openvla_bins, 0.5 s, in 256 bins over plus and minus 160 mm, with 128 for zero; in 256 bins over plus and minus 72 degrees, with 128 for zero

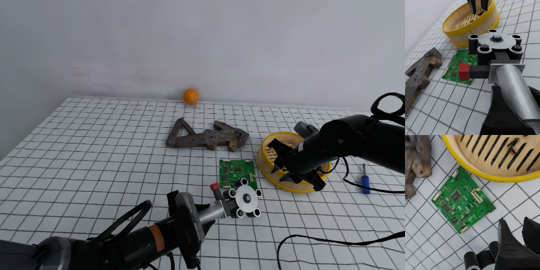R 206 101 489, -14 50 86, 66 69 -29, 20. L 11 184 423, 72 -5 69, 34 90 -29, 29. Camera 512, 4 -73 -68

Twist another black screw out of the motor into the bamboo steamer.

51 149 89 124 123 161 49 128 128 128 128 128 128 0
